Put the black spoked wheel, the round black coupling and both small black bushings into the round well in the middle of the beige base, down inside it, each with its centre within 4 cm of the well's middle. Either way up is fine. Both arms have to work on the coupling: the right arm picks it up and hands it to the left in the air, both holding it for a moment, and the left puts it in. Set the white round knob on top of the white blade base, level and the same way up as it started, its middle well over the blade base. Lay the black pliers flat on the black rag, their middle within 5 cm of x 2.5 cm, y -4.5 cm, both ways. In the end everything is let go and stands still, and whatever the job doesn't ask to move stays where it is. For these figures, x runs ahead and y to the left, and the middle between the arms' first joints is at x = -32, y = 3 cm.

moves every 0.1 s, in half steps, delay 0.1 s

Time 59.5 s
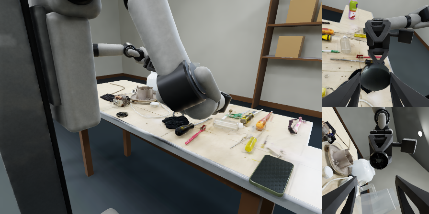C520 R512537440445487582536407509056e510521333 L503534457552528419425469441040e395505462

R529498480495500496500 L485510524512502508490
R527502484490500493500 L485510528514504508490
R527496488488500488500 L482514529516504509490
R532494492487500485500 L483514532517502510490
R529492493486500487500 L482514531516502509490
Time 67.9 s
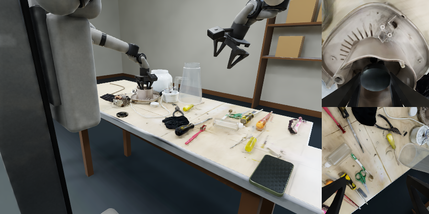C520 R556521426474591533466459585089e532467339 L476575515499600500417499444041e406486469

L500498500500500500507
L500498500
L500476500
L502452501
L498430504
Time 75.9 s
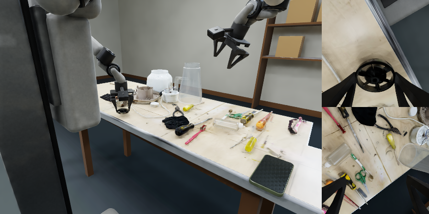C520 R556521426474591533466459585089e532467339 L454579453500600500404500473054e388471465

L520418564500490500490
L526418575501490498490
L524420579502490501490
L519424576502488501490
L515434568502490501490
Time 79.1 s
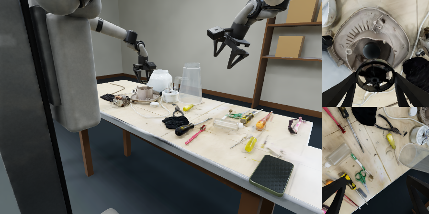C520 R556521426474591533466459585089e532467339 L474559514499600499416498445054e403471470

L511516500
L512516499
L510516498
L509514500
L509510500
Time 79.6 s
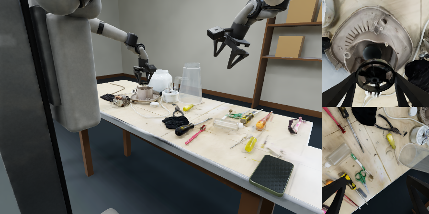C520 R556521426474591533466459585089e532467339 L474562514499600499416498445054e404473470

L509506500
L512502499
L512502499
L508502497
hold
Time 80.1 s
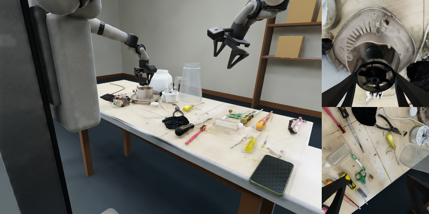C520 R556521426474591533466459585089e532467339 L475563514499600500416499446054e405474470

hold
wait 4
L501516503
L500530504
L498538499
L498536495
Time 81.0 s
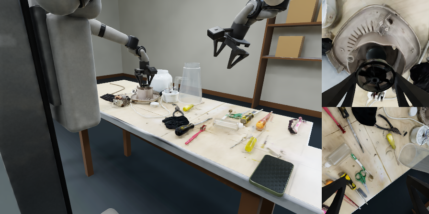C520 R556521426474591533466459585089e532467339 L476566515500600500416500445054e406476470

L501530498
L503528499
L501516498500500500514
L500508496500500500509
L501500498500500500506
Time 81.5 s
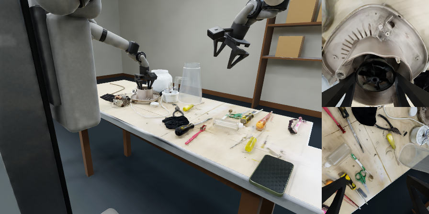C520 R556521426474591533466459585089e532467339 L476572515500600500416500445059e408480469

hold
L498472499
L501444498
L500418500
L498408505
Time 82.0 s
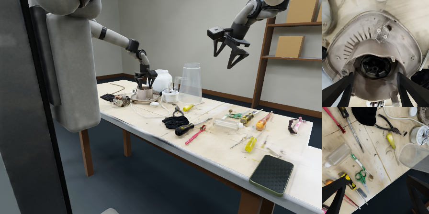C520 R556521426474591533466459585089e532467339 L477567513500600499416500446063e407477470

L504412482505506502500
L512420457508514501500
L522434442508518501500
L521442448508516501500
L504468476505508502500
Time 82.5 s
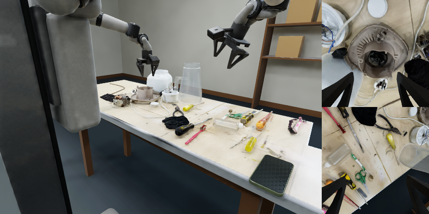C520 R556521426474591533466459585089e532467339 L482547504501600505410503456063e402466469

L495486496
L489498506
L489500504
L489502504
L489502504
L492500503
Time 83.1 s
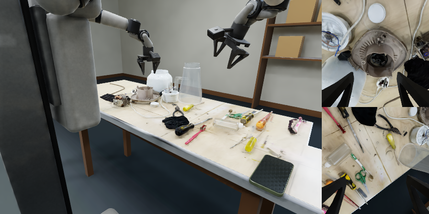C520 R556521426474591533466459585089e532467339 L482545502501600506410503457063e401463469

L495500502
hold
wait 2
L501506494504508500500
L502514486509516500500
L506524472513528499500
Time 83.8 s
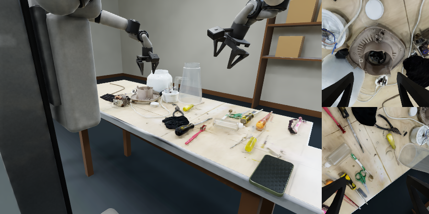C520 R556521426474591533466459585089e532467339 L481546503499600508409503459062e401463469

L510526463516536498500
L511528461516540498500
L509526465516538498500
L511524466516538498500
L511526461516538498500
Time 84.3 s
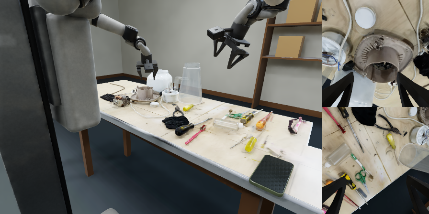C520 R556521426474591533466459585089e532467339 L482554495504597524401506492062e400464468

L511526461516538498500
L513526460516540498500
L515526461516540498500
L516526459516540498500
L519528454516540498500
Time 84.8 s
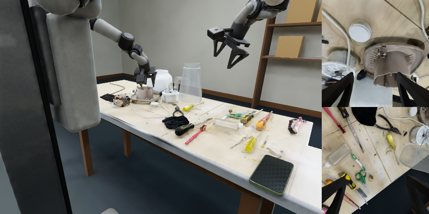C520 R556521426474591533466459585089e532467339 L482561488513592537403504524062e400465468

L519528452516540498500
L521530459514538498500
L520532465512536497500
L521540479507524499500
L515548491499510502500
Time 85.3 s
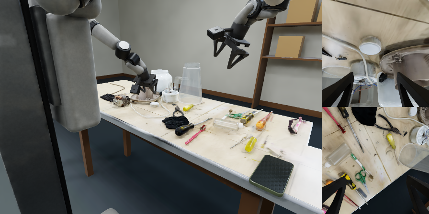C520 R556521426474591533466459585089e532467339 L485567482525586544413500549062e402468468

L515544491
L514526489
L516518494
L515516500
L513518499
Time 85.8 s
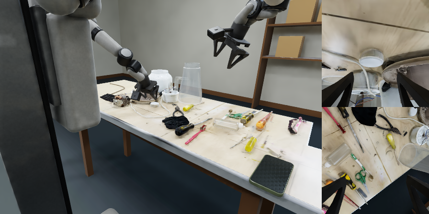C520 R556521426474591533466459585089e532467339 L487575483525586544414499551062e405473468

L511518494
L511516494
L511514494
L513514495
L513514495
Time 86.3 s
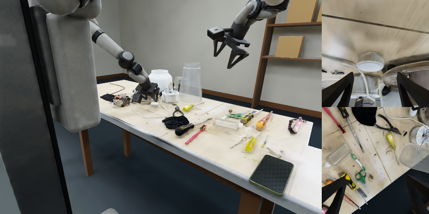C520 R556521426474591533466459585089e532467339 L487578484525586544414499551062e407475468

L511510494
L509506491
L509504491
L509504491
L509502491
L509502491
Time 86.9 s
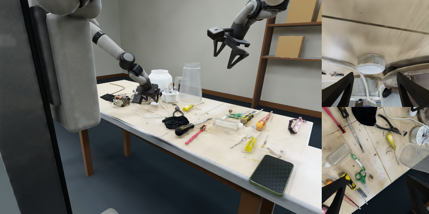C520 R556521426474591533466459585089e532467339 L488579484525586543414499551062e407476468

L506502492
L502502496
hold
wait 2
L506510505
L510518511
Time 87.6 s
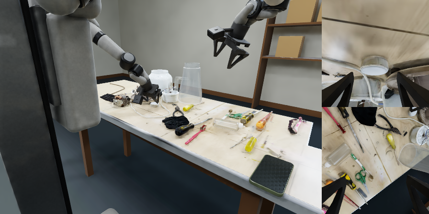C520 R556521426474591533466459585089e532467339 L489580484526587543415500552062e408477467

L510524511
L510524507
L506520505
L505514502
L503506499500500500473
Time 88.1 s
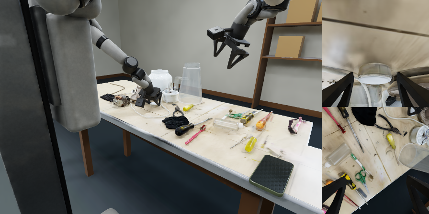C520 R556521426474591533466459585089e532467339 L491584486526587543415500552062e411480467

L501500498500500500473
L500498500501500498485
L500500500500500500490
L498500499500500500490
L499500497500500500490
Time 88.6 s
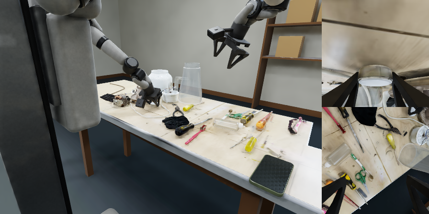C520 R556521426474591533466459585089e532467339 L491585487526587543415500552046e411480467

L499472497
L497444497
L514432502503490499490
L525438513504482502490
L546458505500470500490
L564468498501464498490
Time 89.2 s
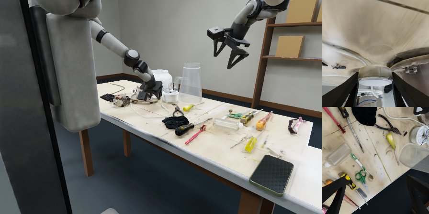C520 R556521426474591533466459585089e532467339 L494573487519587546409498541046e413477467

L576476492500462496490
L565490492498462499490
L557496495497460501490
L557492495497464501490
L543492493498478499490
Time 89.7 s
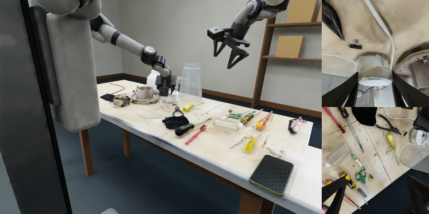C520 R556521426474591533466459585089e532467339 L511568488504586550400500509046e425483465

L530498500500484500490
L520504513499486502490
L518504519499486502490
L516502514500494500490
L507504508
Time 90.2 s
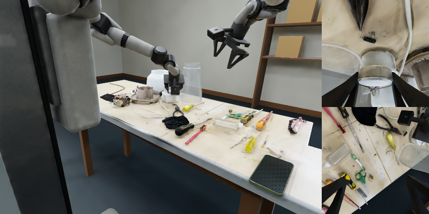C520 R556521426474591533466459585089e532467339 L516568490499586551400500498046e433486462

L500508509
L501506513
L505504513
L506502511
L505502509
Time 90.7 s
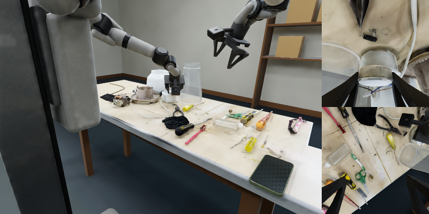C520 R556521426474591533466459585089e532467339 L516569493498586550400499498046e434486461

L504502506
hold
hold
hold
hold
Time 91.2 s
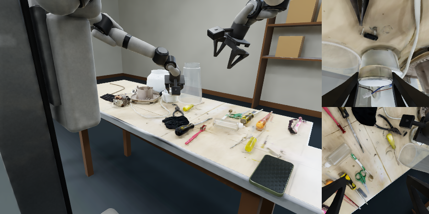C520 R556521426474591533466459585089e532467339 L516569494498586550400499498046e435486461

hold
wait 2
L500500504
L500502509
L501504512
L501504512
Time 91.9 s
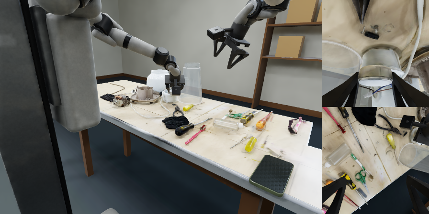C520 R556521426474591533466459585089e532467339 L517570495499586550400500498046e435486461

L502504510
L500502509
L500502511
L499502513
L499502513
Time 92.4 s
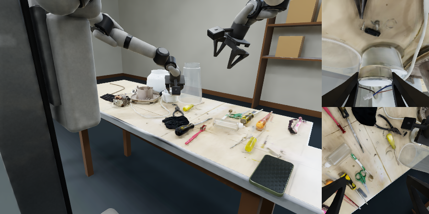C520 R556521426474591533466459585089e532467339 L517570498499586550400500498046e436487460

L501500512
L502500510
L501500512
L499502513
L499500513
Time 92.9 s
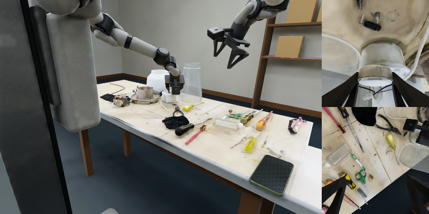C520 R556521426474591533466459585089e532467339 L517571501499586550400500498046e437487460

L500500509
L500500511
L501502512
L500502509
hold
